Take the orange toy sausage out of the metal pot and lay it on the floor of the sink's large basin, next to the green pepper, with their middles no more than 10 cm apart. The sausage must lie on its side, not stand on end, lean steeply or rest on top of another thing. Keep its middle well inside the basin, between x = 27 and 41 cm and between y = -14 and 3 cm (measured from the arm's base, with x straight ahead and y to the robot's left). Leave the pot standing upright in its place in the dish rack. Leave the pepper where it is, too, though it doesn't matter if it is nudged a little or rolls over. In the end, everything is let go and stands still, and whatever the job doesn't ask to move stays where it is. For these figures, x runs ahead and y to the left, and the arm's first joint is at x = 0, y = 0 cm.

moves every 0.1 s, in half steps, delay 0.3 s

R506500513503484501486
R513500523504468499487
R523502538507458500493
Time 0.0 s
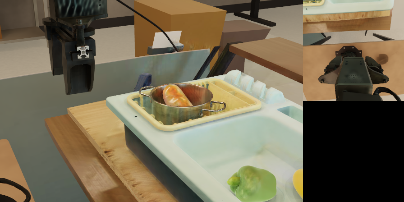C524 R485538341501600495458505591056

R526500547509458499500
R529500551509458499500
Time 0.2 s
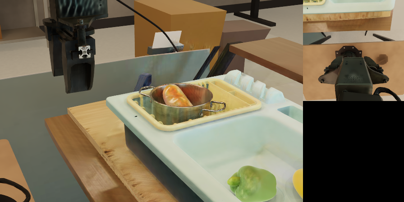C524 R485538342501600496450504587044

R530500552509456499500
R530502552509458499500
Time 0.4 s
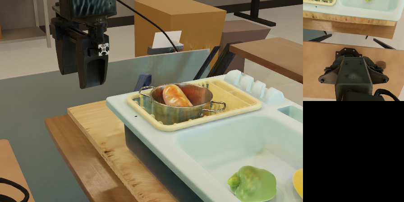C524 R488538346502600499439502579043

R529504551508460502500
R529504551507460500500
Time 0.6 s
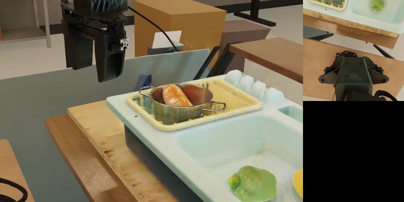C524 R491539351502600503428500569043

R530506552507458500500
R529508551507458500500
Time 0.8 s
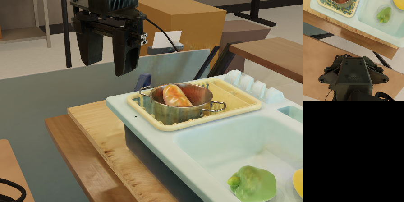C524 R494539356501600506419497558043

R529508551509460499500
R529510551508460502500
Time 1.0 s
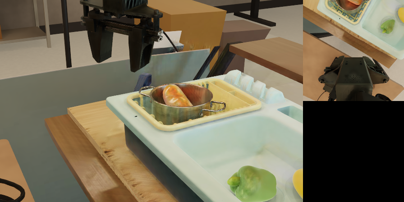C524 R497540361500600508411496545043

R529510551508460502500
R531512551509460499500
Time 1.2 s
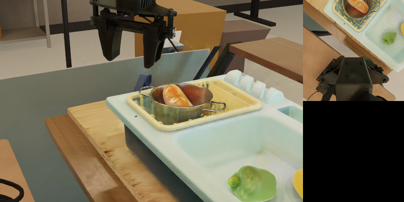C524 R499540364499599510407496536043

R530512549509460499500
R528514549507460500500
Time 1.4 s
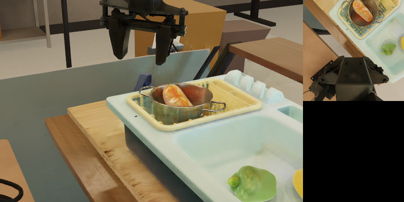C524 R503542370497599513402494518043

R529514551507462500500
R529518551508460502500
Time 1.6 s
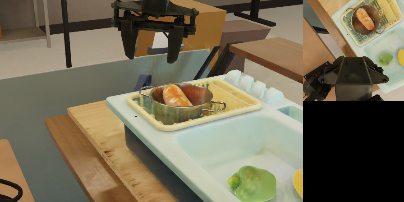C524 R505543374496599515400494507043

R528520549508460502500
R526522547507462500500
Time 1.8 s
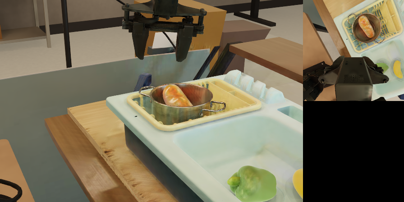C524 R509544380493598517401494490043

R528522549509460499500
R523526549509460499500
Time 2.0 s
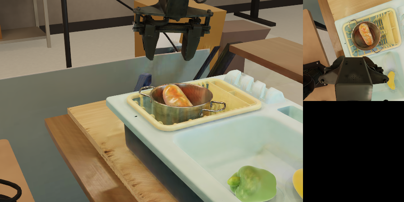C524 R511546383490598518402494479043

R522530543507464500500
R513520527506478501500
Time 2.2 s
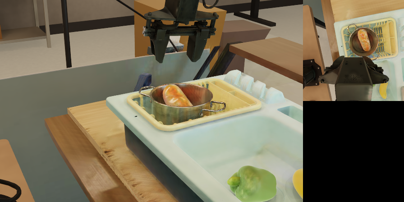C524 R514548388488597519406495465043

R508516523504480499500
R508518523506476498500
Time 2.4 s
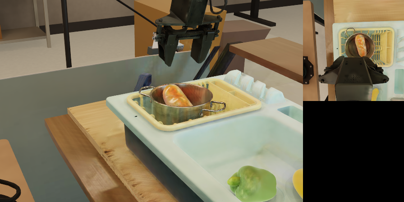C524 R516551393484597520414497450043

R507520524507478500500
R508518519504484499500
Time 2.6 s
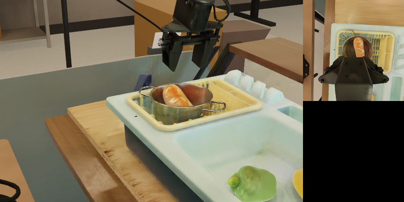C524 R517553395483596520417497444043

R504512514504484499500
R501512512506482498500
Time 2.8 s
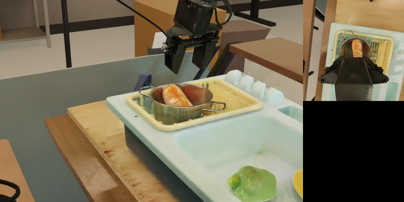C524 R518554397482596520420498439043

R501512512506484498500
R499512510504484499500
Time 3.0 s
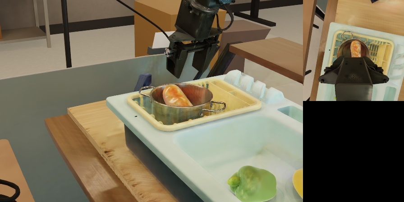C524 R518556398480596520424498435043

R498514508503482501500
R500510507503488501500
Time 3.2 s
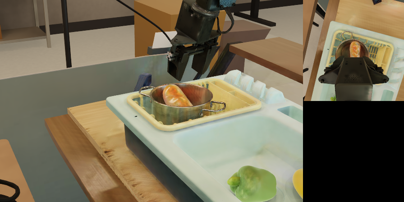C524 R518557399480596521428500430043

R499504506
R501500504
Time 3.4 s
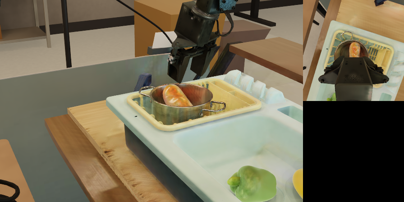C524 R518559400478595520432500426043

R502498503
hold
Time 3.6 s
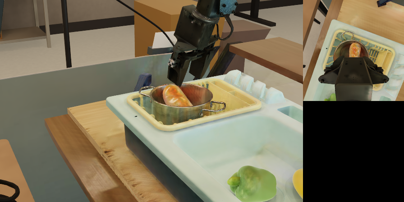C524 R518560400477595520433500426043

R501498504
hold
hold
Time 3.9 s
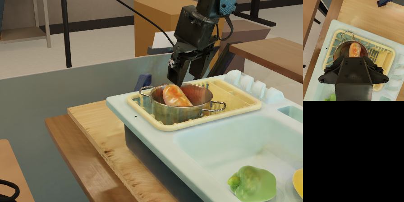C524 R518560400477595520434500425043

hold
hold
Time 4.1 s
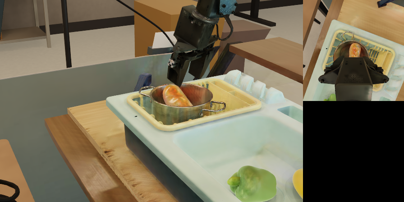C524 R518560400477595520434500425043

hold
R499520503502504499500
R497540502500510500500
R492534498497508502500
R490532499497506502500
R489532502497506502500
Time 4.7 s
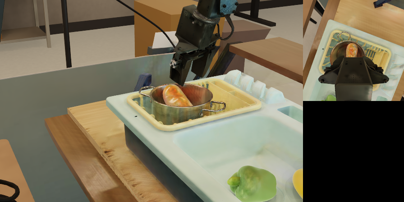C524 R519561401480595523433504426043

R489532502496508505500
R491528501498506504500
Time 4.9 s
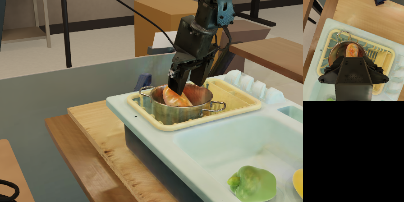C524 R519565402481595524432505427043

R492526498498506504500
R492522498498506504500
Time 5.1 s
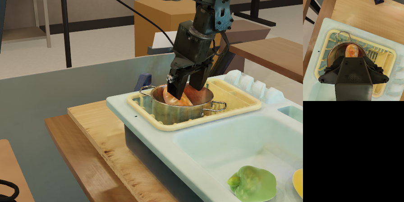C524 R518567403481595524431504428043

R493518500
R493522500
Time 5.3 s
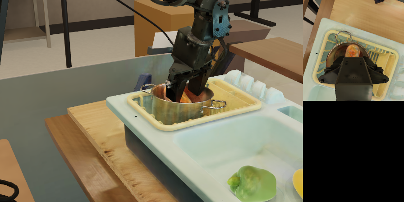C524 R517569403481595524430504429043

R493520500
R493516500
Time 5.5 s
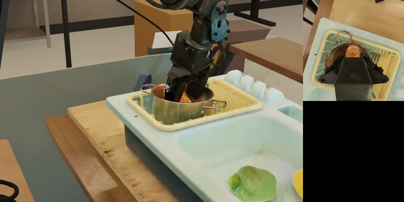C524 R517570403481595524430504429043

R494510499
R496506498
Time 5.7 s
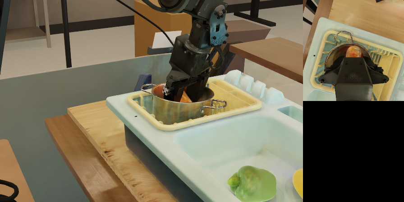C524 R517572403481595524430504429043

R495506496
R496506498
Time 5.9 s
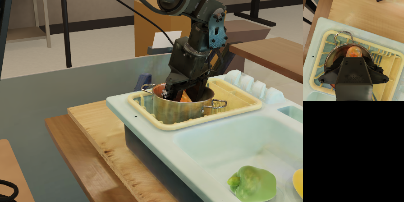C524 R517572403481595524430504429043

R496506498
R498504497
hold
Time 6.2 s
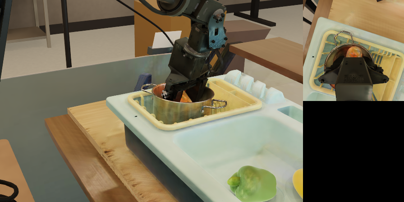C524 R517573403481595524429504429043

hold
hold
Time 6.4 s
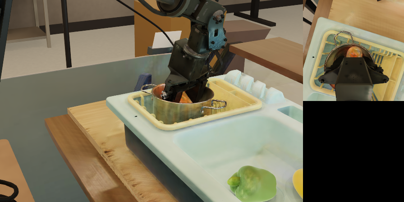C524 R516573403480595524429503430043

hold
R500500500500500500494
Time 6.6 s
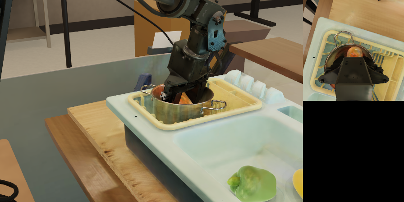C524 R516573403480595524429503430043

R500500500498500501494
R500500500498500501487
R500498500500498500487
R500498500500498500487
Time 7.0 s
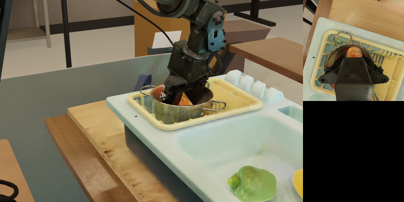C524 R516573403480595523428502430037

R500498500500500500487
R500498500500498500494
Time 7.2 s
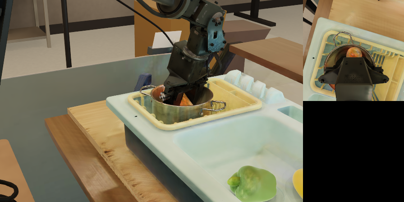C524 R516574403480595523428502430032

R500500500500498500494
R499486498500500500494
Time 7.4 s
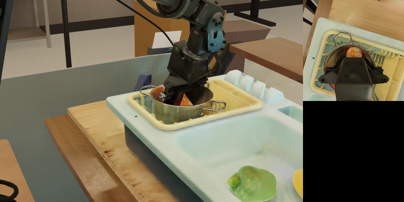C524 R516574403480595523428502430031

R496474501500500500504
R492448503
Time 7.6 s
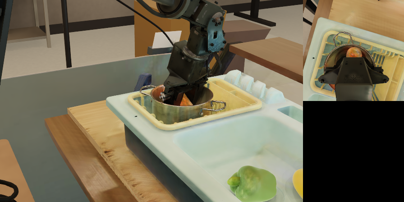C524 R516574403480595523428502430031

R491428504
R493410504492498484500
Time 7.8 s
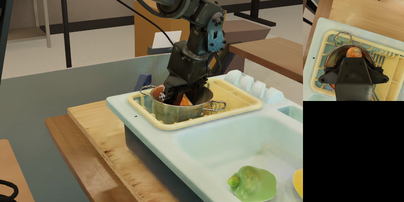C524 R516573403479595523429501430031

R497406502482498476500
R497440502489498483500
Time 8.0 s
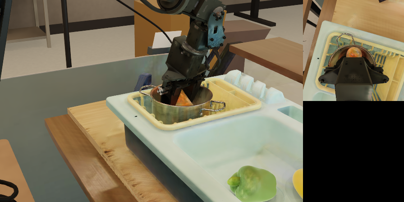C524 R515570403477595521428498430031

R498476504499498491500
R503494498
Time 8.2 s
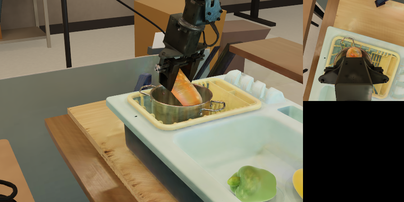C524 R514559403483597515428498431031

R504494495
R504494495
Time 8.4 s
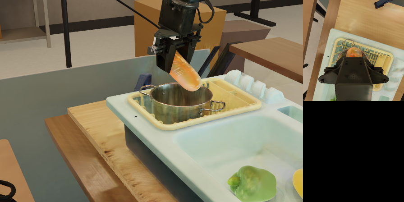C524 R513556405485598515429500430031

R504494495
R503494498
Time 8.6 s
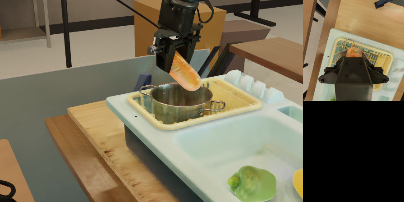C524 R513556405485598514429500430031

R501496497
hold
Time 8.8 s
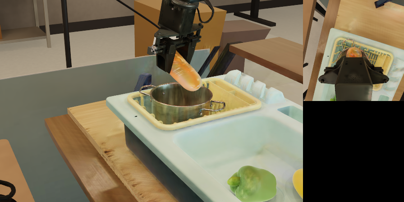C524 R513556404486598514429500430031

hold
hold
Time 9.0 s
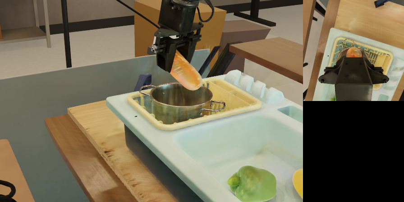C524 R513556404486598514429500430031

hold
R511500488498516504500
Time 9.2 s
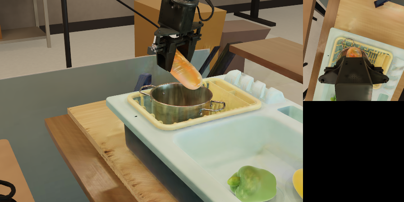C524 R513556404487598514429501430031

R523498477494530506500
R526500471493534507500
R532500469492538506500
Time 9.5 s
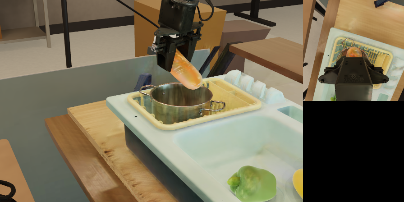C524 R513556404487598514426500432031

R531500467490538507500
R531502467491534508500
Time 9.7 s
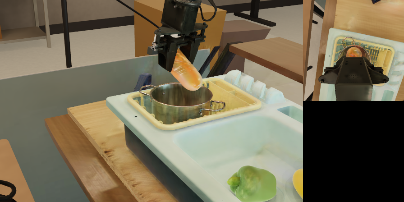C524 R515555402486598513421497439031

R534504468493536507500
R534504468492538506500
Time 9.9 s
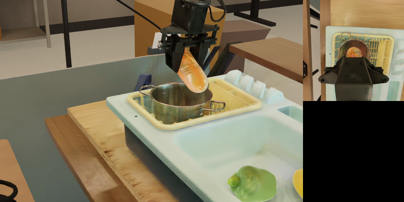C524 R518555399486598513413494451031

R531510467491536508500
R529510468491536508500
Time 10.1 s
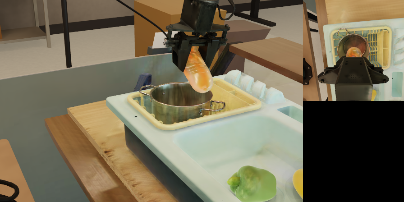C524 R520554396486598512408492462031

R531512467491538508500
R531514467491536508500
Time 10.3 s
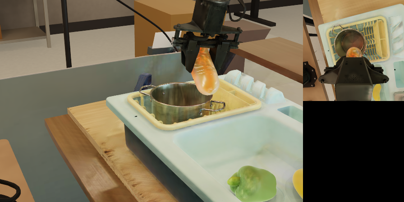C524 R523554393486598512404489475031

R529516468492536510500
R529516468491536508500
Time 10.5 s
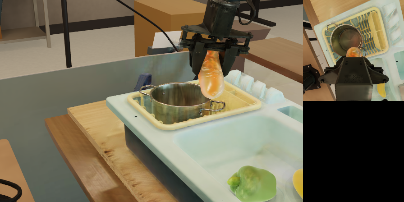C524 R526554390485598511401486492031

R529518468491536508500
R529520468491536511500
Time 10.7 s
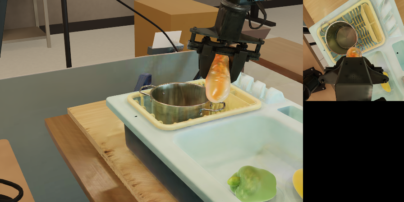C524 R528555387484598510401484502031

R528524470491536511500
R526530471491538508500
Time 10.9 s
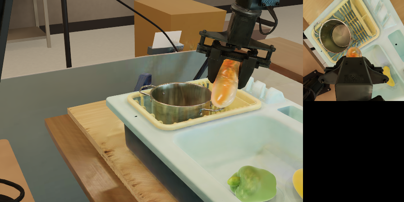C524 R531556385483598510403482516031

R521532474491536508500
R521534477493536507500
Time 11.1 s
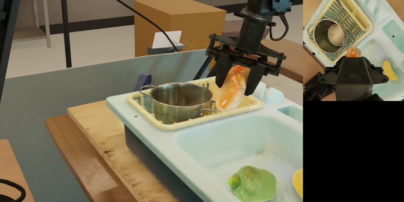C524 R534557381481598509408479532032

R518542481494536509500
R518544483493536507500
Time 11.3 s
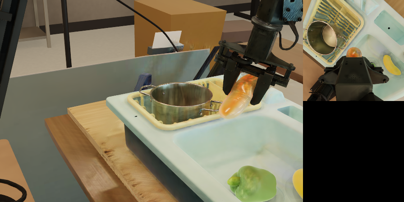C524 R536559379480598508413478545032

R513550487492536510500
R507554488492536510500
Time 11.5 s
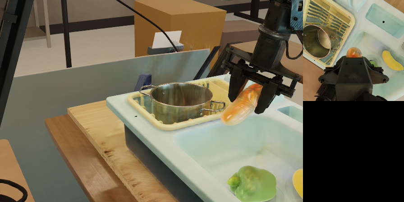C524 R538562377479598509420478556032

R506558491492538510500
R503556493494534509500
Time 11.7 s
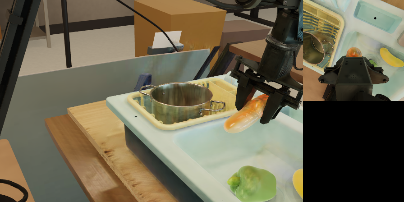C524 R539564376479597509427479564032

R501538494497520507500
R498532497497518507500
